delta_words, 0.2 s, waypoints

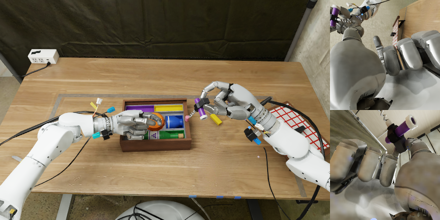R 105 508 401, -97 5 -24, 25 19 -95, 12, tips -59 -154 224, -57 -175 225, -31 -147 129, -10 -149 125, 9 -156 118. L -28 655 427, 80 -27 -54, 54 70 46, 26, tips -51 147 218, -49 181 218, -20 149 122, 1 151 118, 20 157 110. Camera 889, 0 80 59, 100 0 0

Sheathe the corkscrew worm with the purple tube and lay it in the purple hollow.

R right 0 close 12t500500500i500500500m500500500l500500500 L left 12 up 24 near 14 tipnear 10 ccw 5 tipright 14 open 3t500500500i500500500m500500500
